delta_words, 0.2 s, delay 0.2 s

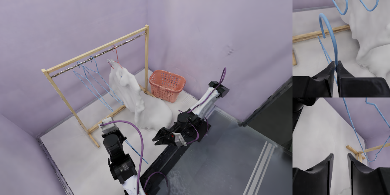R 55 777 316, -76 12 -63, -47 -79 41, 26. L -157 674 346, -27 25 93, 91 -23 33, 6. Camera 990, 0 77 64, 100 0 0

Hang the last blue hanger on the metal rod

R down 3 tipright 1 L left 49 up 44 away 34 tipaway 11 ccw 1 tipleft 16 close 6
